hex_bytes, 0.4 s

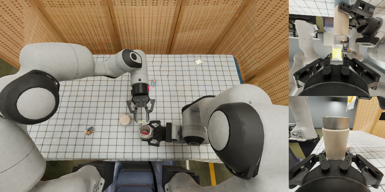R -11 790 92, -96 26 9, 9 0 100, 60. L -18 625 135, 6 11 -99, 100 4 7, 38. Camera 854, -1 93 36, 100 1 0

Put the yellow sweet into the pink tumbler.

800800800800800800C4080284F8A984B760848FF1
